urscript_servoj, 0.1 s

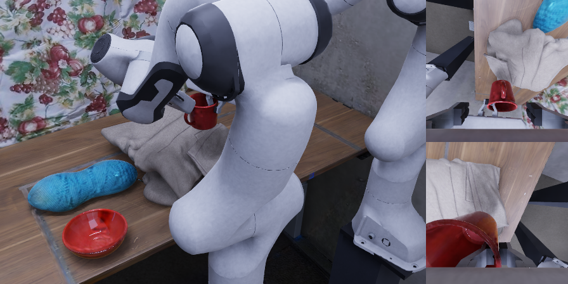R joints 8 -7 19 -137 18 133 131, 430 -5 274, -2 19 -98, -94 -33 -4, 6. L joints -7 -20 3 -147 -54 126 -28, 428 125 328, 13 -68 -72, 98 22 -3, 78. Camera -455 628 856, 69 -49 -54, -58 -82 0
servoj([0.1382, -0.1143, 0.3288, -2.3841, 0.3079, 2.3192, 2.2830]) # right
rq_move(236) # right
servoj([-0.1194, -0.3541, 0.0572, -2.5739, -0.9370, 2.1963, -0.4961]) # left
rq_move(2) # left

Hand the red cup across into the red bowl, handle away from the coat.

servoj([0.1440, -0.1491, 0.3317, -2.4118, 0.3451, 2.3277, 2.2713]) # right
rq_move(255) # right
servoj([-0.1272, -0.3626, 0.0498, -2.5817, -0.9705, 2.2329, -0.4890]) # left
rq_move(0) # left
